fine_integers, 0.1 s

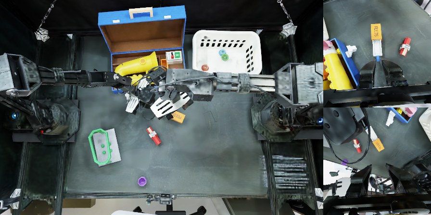R -2 -47 192, -14 -11 -98, 56 -83 2, 43. L 54 44 46, -30 -63 -72, -90 43 0, 9. Camera -136 -5 860, 22 2 -98, -1 -100 -2
-151,-4748,19163,29293,8970,-2579,4291,5435,4361,4643,13052,-20617,5230,851

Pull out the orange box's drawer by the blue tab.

35,-4175,19383,29481,9014,-2615,4192,5397,4499,4483,13036,-20679,5170,0
